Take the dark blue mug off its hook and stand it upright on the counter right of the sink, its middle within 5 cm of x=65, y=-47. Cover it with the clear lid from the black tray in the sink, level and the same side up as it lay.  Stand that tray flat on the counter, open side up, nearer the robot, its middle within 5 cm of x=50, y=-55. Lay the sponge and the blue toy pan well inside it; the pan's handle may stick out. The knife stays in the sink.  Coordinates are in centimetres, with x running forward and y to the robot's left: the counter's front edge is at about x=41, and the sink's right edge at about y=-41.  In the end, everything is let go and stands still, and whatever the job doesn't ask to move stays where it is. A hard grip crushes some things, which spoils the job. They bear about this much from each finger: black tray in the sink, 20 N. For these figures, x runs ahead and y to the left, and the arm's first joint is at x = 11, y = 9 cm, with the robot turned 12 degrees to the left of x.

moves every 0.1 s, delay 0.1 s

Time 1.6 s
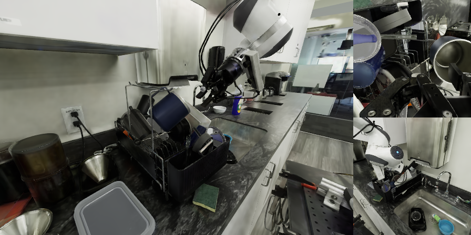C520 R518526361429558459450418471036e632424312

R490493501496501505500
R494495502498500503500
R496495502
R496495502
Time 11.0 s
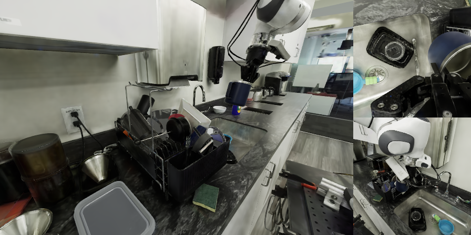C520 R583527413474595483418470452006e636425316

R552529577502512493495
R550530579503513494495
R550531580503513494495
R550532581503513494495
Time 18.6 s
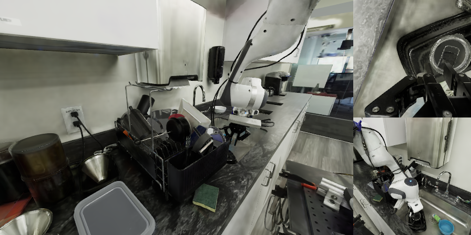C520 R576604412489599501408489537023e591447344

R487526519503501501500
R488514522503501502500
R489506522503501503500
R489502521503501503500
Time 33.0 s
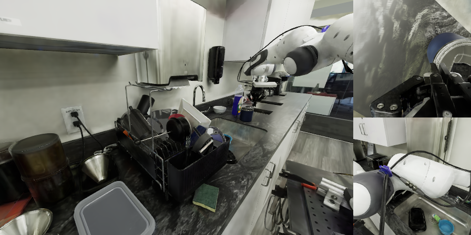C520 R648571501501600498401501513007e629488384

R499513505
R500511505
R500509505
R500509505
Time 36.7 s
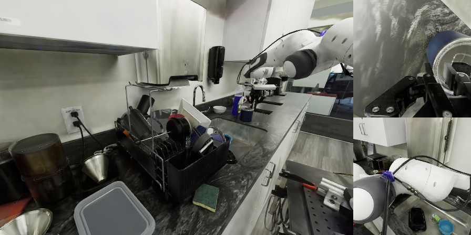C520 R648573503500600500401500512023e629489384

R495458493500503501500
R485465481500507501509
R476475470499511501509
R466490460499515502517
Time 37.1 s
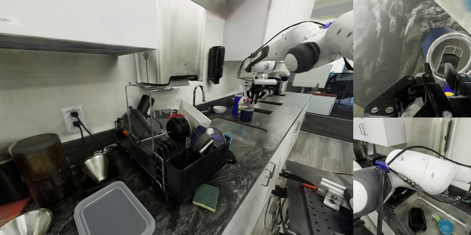C520 R643563500498600501402498518033e625479381

R461500454501518502510
R456509448502522502520
R453513443502524503511
R449520444503527504516
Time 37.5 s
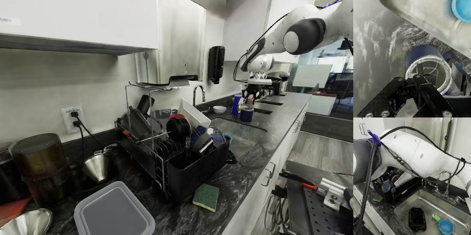C520 R628567489496600502407496536054e614466373

R446525447503528505507
R447533456504529505506
R449538464504528504500
R450542472505528504500
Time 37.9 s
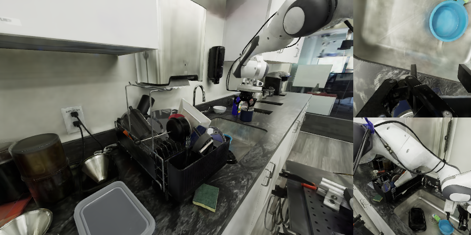C520 R611576477493600505417491556061e605459366

R449545478505528504500
R449546484505527504500
R451548489505526503500
R456551497505522502500
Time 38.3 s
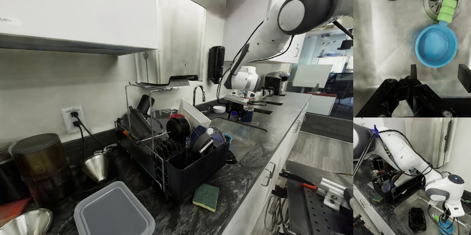C520 R591593467489599510436486576061e596462363

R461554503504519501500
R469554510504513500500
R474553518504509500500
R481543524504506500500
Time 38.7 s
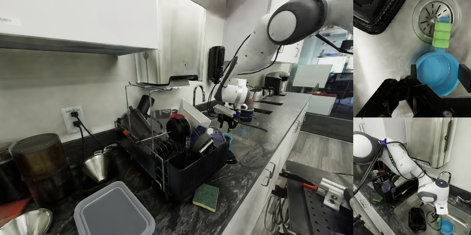C520 R580607463490599511444485582061e590469364

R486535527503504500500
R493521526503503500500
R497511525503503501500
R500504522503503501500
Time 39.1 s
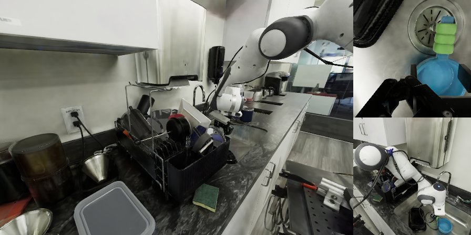C520 R576615464491599512445486582061e587476366

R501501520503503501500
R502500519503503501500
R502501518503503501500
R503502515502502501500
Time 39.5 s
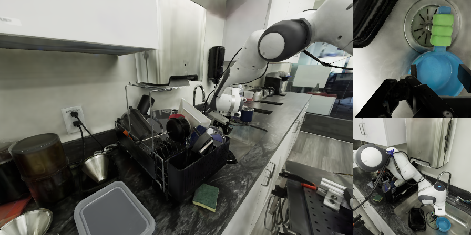C520 R576615466491599513446484583061e587478367

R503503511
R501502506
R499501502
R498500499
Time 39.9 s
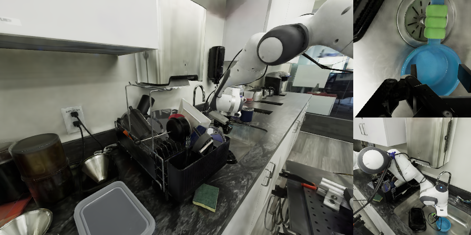C520 R577616470490598514447483583061e588480368

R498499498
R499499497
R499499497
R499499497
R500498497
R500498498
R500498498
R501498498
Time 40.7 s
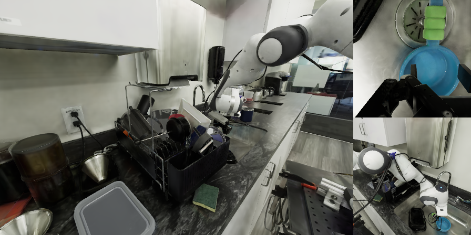C520 R576616470490598514447483583061e587480368

R501498498
R488501491501502498500
R475504485502503496500
R475505484503503495500
R472509482504503493500
R473514483504504492500
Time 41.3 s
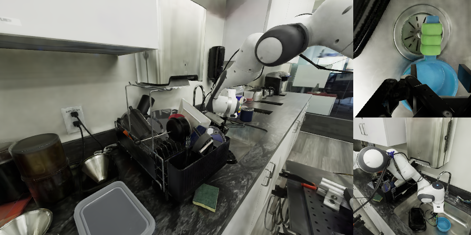C520 R568616465492598516449482584061e583481365

R484523491503503493500
R494531500503501494500
R504532507502500495500
R508531514502500497500
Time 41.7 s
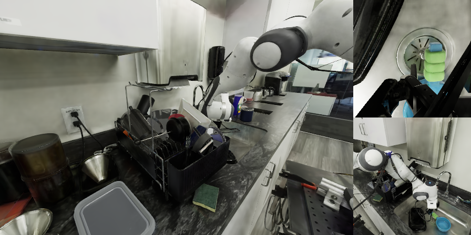C520 R562623460497598518451483586061e577485361

R506528516
R503526517
R500520514
R498514512
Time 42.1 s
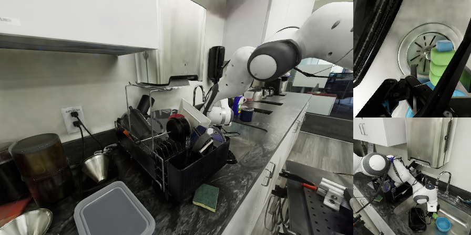C520 R564629462499598518451484586061e576490362

R498509510
R498506509
R498505508501499500460
R499505507501499500460
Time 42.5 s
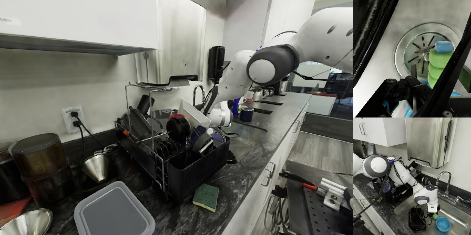C520 R563630464498598519451483585052e577493364

R500504504500499499460
R501503502500500499460
R500501500500500500463
R500501499500500500467
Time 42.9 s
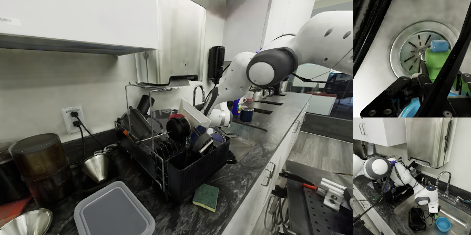C520 R563631465498598519451482585034e577494364

R500501499500500500467
R500501499500500500467
R500501499
R500501499
R500501499
R500500499
R504486497
R508471495
R511456493
R515443490
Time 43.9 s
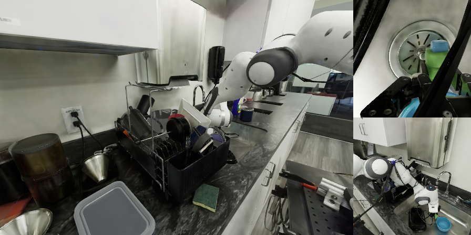C520 R564629466498598520451481585034e578492364

R513449488
R511461486
R508476483497498499490
R507485483497498498490
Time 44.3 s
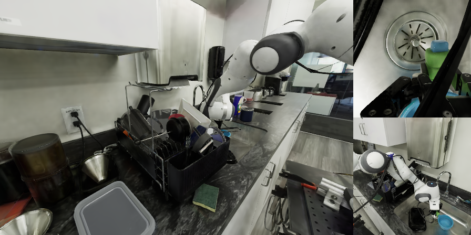C520 R565619467497598522452480586034e578485363

R506489485497498498490
R506489487497498498490
R505489490497498499490
R504490493
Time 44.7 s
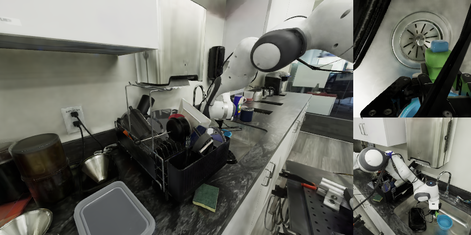C520 R566617464499598520451482585034e578482361

R502494496
R501497498
hold
R500503501
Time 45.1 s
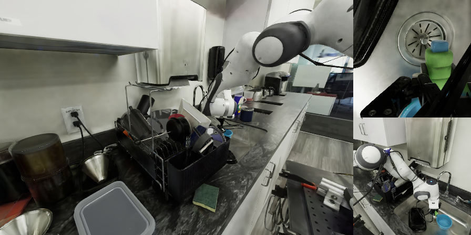C520 R567615463498598518450483585034e578480360

R499503502
R499503502
R499503503
R499503503
R499503503
R499503503
R499503503
R498502503
R498502503
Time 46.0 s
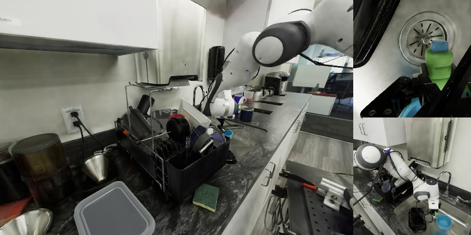C520 R567616462499598518450484585034e578480361

R498501503
R498501503
R499500502
hold
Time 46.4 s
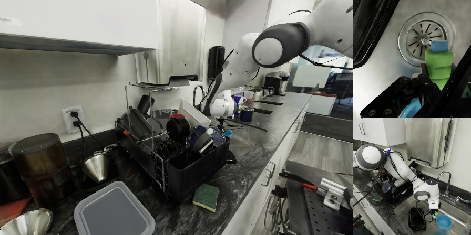C520 R567616463499598518450483585034e578480361

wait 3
R505500501500496500490
R509500501500492501490
R516500500500484501490
R521499500499477501490
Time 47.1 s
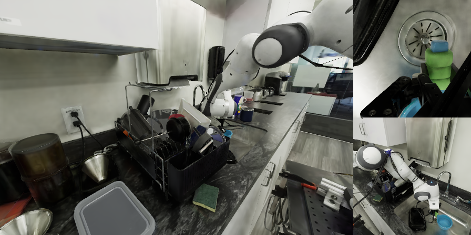C520 R569618463497598518442484580034e581480363

R528497499498470502490
R531493497498465502490
R534491495498462503490
R535490493498461502490
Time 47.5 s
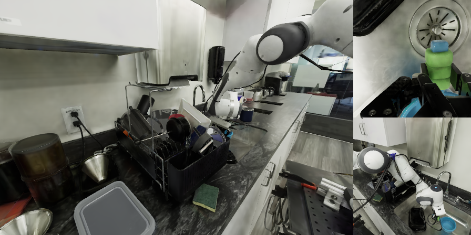C520 R577619465492599515422484561034e589479369

R534491490497460502490
R533492487497459502490
R532493485496459502490
R532494485495459502490
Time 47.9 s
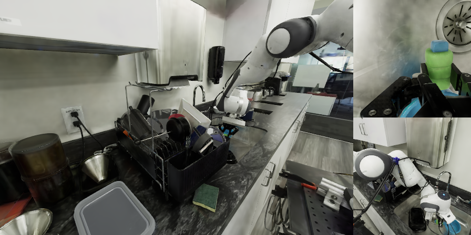C520 R589619466486599509405484527034e602476374

R531495485495459502490
R529496487496460502490
R522506490496467502490
R516516491497473502490
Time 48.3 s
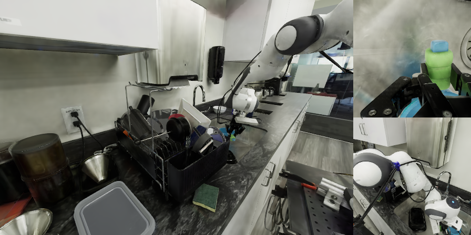C520 R599619464484599500402484490034e611476377

R507524493497483501490
R500531494498490501490
R496530495498494501490
R495527497499496501490
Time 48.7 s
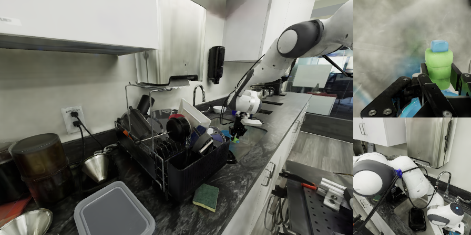C520 R602625463483598496404483478034e615479379

R497518499
R498510501
R499505501
R499503500
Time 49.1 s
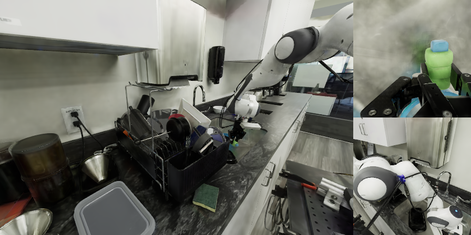C520 R601629463483598496404482477034e615483381

R499503499
R499503499
R499503499
R499502499
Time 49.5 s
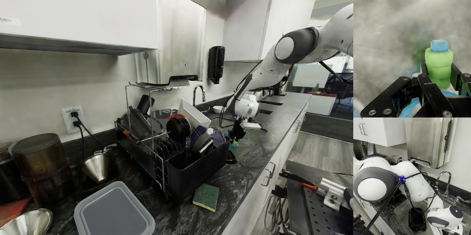C520 R601629463483598496405482476034e615483381

R499502499
R499502499
R499502499
R500502499
R500502499
R500502499500500500522
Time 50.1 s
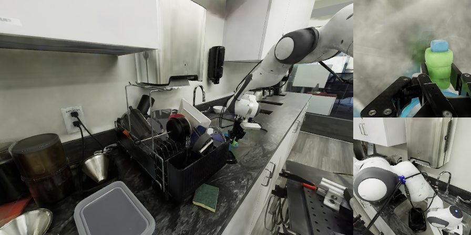C520 R601629463483598496405482475034e615483381

R500502499500500500522
R500501499500500500522
R500500500500501500514
R500497502500501500505
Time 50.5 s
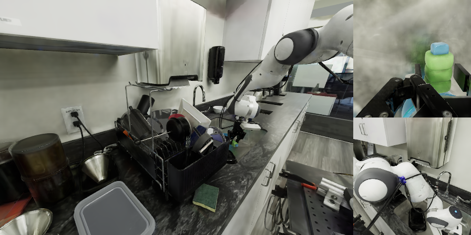C520 R601630462483598495405482475055e615484381

R500496503
R500496502
R500497501
R501498499
